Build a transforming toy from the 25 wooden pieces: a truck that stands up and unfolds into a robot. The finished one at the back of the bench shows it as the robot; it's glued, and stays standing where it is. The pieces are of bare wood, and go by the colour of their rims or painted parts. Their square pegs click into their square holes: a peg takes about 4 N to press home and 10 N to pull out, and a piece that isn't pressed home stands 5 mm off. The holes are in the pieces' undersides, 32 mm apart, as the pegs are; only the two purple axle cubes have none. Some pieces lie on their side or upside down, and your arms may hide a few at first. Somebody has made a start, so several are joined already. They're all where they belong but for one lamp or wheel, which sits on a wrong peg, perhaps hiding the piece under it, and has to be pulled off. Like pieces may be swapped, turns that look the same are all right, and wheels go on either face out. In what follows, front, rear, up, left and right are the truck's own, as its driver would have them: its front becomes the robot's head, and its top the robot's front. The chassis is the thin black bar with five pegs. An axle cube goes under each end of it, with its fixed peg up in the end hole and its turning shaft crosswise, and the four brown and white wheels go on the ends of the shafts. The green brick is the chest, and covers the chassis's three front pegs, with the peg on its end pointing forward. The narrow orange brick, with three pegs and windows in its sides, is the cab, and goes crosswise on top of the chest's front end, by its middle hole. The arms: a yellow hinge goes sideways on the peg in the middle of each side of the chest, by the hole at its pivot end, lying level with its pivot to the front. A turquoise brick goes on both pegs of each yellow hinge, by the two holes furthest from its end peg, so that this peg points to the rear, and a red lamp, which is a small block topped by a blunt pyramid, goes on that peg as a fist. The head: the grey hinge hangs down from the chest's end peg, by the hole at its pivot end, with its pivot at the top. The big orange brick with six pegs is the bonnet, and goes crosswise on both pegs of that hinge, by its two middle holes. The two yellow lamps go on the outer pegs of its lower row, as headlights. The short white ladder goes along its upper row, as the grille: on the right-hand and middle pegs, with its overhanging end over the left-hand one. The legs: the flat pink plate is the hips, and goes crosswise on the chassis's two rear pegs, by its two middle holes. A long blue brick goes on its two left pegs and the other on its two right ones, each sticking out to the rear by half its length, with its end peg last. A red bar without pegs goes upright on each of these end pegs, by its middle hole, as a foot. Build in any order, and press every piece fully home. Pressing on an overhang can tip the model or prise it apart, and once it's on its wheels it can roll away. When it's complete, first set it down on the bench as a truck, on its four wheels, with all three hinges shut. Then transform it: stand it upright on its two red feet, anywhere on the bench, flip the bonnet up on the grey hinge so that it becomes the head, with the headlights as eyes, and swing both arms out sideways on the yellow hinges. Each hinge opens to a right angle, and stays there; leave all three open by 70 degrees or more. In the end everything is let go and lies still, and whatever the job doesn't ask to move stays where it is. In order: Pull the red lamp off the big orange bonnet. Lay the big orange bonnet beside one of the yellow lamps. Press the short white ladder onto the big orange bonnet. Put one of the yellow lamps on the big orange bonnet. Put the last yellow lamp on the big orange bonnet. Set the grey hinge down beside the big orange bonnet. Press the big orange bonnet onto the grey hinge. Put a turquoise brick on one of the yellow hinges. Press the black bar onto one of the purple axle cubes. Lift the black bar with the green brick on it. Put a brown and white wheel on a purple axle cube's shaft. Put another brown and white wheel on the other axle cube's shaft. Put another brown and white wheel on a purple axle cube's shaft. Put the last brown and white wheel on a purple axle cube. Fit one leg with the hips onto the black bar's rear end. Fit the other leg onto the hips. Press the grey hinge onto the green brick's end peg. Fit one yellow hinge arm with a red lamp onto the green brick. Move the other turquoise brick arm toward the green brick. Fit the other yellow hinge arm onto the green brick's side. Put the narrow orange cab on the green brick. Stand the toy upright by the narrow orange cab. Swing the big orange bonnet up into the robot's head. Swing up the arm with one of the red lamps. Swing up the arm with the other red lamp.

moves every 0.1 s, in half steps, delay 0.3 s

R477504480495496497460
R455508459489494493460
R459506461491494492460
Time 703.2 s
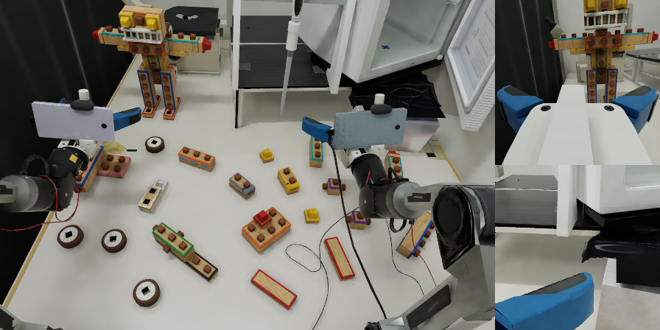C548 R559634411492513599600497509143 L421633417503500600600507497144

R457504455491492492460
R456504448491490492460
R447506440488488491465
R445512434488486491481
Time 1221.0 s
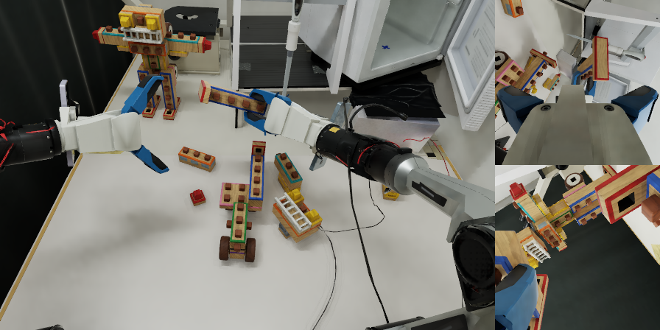C548 R507616399441526576474584452029 L470613375577530556499412547047

R486498544474538518490
R483504534472536519490
R482512519471534518490
R479516509469534519490
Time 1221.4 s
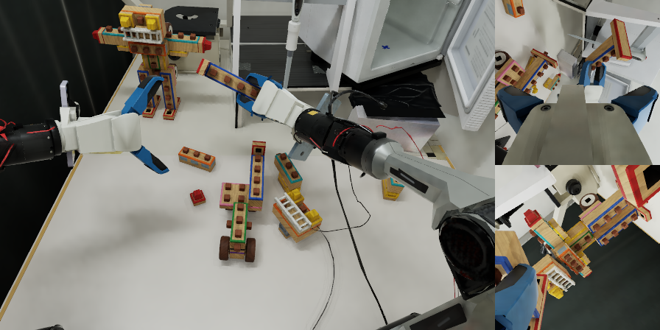C548 R505614408452529583459576449029 L470613375577530556500412548047

R479522496469532519490
R480526488468532518490
R481530476468530518490
R484534470467530516490
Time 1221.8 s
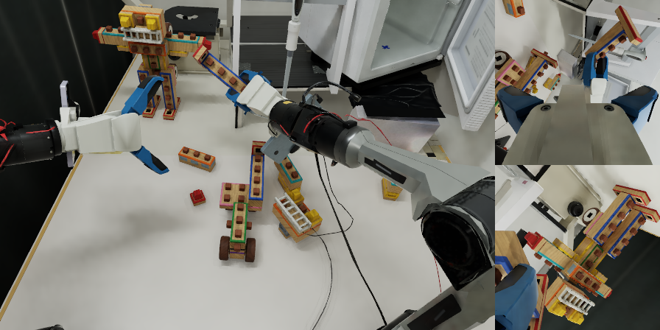C548 R500616412465539585438558448029 L470613375577530556499412548047

R488536461468530518490
R492538458468530515490
R497540454470530513490
R500540452470530513490
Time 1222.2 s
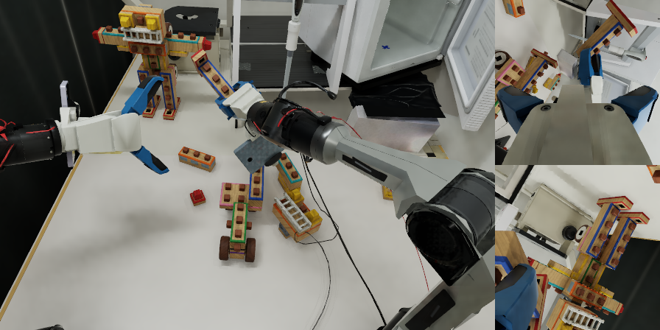C548 R495621408474552582423540450029 L470613375577530556499412548047

R505538448473532514490
R509538447473534514490
R513536442471534512490
R516536439473534511490
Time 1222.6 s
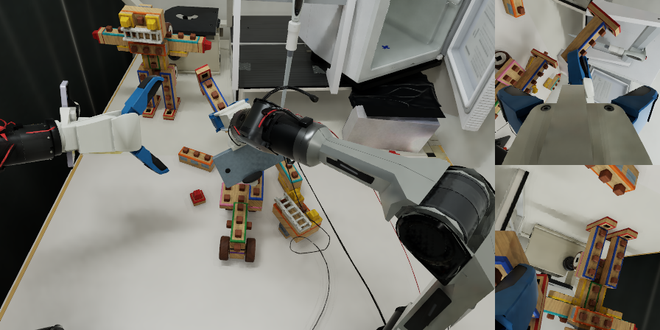C548 R493627401480563576413524457029 L470613375577530556499412548047

R516536434473536508490
R517536431475536507490
R519534434475534504490
R520528441481530502490
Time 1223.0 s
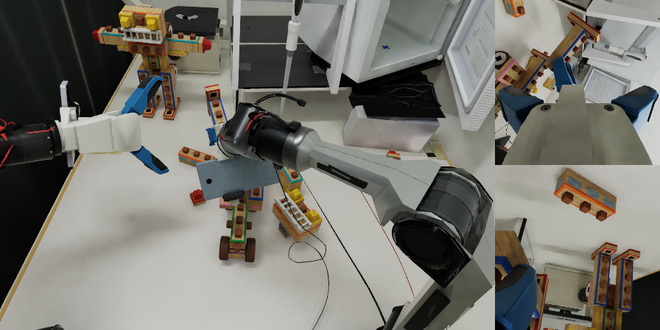C548 R493634391487573567404508473029 L470613375577530556499412548047

R520522451484524500490
R518514468490516497490
R517514479493510495490
R514516486497508492490
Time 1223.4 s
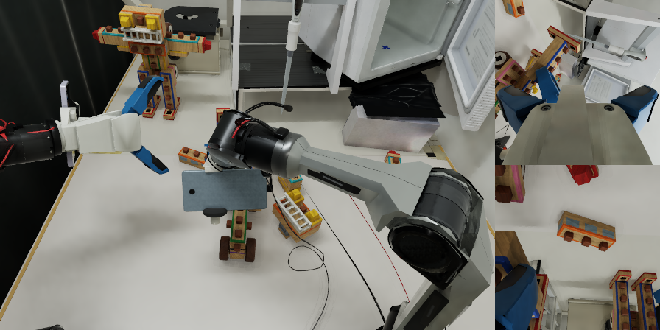C548 R494641379495582556400498494029 L470613375577530556500412548047

R514516489498506491490
R517516489498504491490
R518514491499504493490
R521516491500502490490
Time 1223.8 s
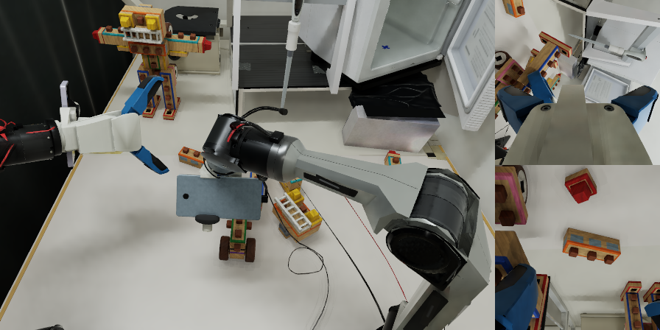C548 R495643375497585553400496500029 L470613375577530556500412548047

R518518491498502491490
R517516492500502490490
R516510495501500492490
R516508498501498492490
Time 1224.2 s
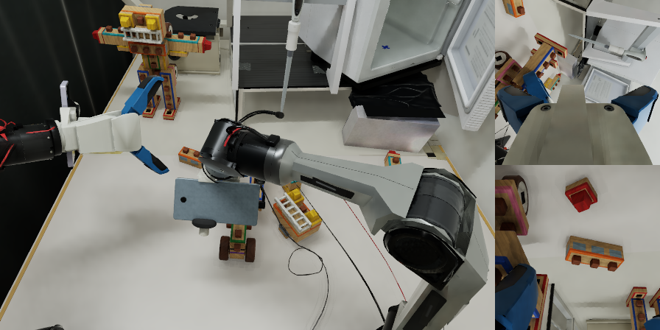C548 R495646373498586551400495504029 L470613375577530556500412548047

R516504500503498490490
R514502502503496490490
R514500502503496490490
R514500502503496490490
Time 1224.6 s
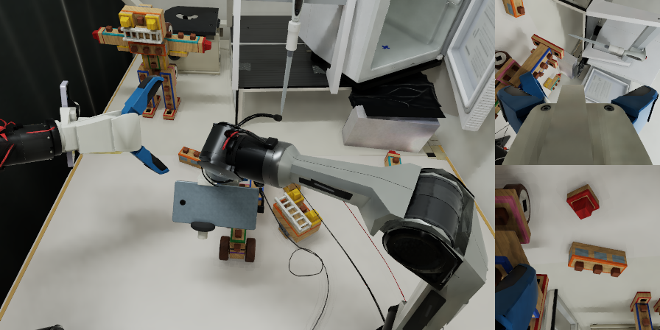C548 R495647372499587550400495506029 L470613375577530556500412548047

R512500503503496490490
R512500503502498493490
R510500503502500493490
R507500502
hold
